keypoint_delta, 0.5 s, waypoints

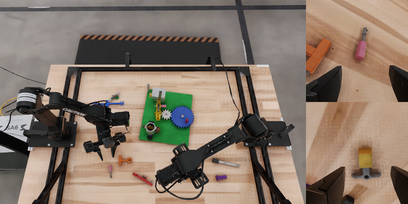R 162 982 152, 22 97 11, -50 1 87, 45. L -209 998 195, 8 66 -74, -88 -31 -37, 44. Camera 1042, 0 91 42, 100 1 0

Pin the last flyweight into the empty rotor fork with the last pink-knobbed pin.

R493503494522492510517491518 L499510508501486489518473481
